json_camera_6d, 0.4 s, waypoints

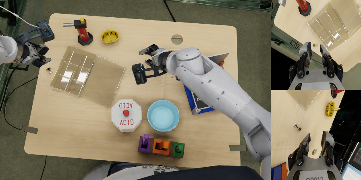R 39 -131 1037, -54 -23 81, -27 -86 -43, 36. L -321 -120 987, 40 1 92, 55 80 -24, 27. Camera 1030, 0 -29 -96
{"right": {"position": [0.039, -0.131, 1.037], "rotation": [-0.796, 0.448, -0.408, -0.268, -0.864, -0.426], "gripper": 0.036}, "left": {"position": [-0.321, -0.120, 0.987], "rotation": [0.735, -0.602, -0.314, 0.551, 0.799, -0.242], "gripper": 0.027}}

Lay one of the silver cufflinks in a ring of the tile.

{"right": {"position": [0.040, -0.125, 1.036], "rotation": [-0.568, 0.765, -0.304, -0.601, -0.637, -0.483], "gripper": 0.041}, "left": {"position": [-0.321, -0.120, 0.987], "rotation": [0.734, -0.602, -0.315, 0.551, 0.799, -0.243], "gripper": 0.028}}
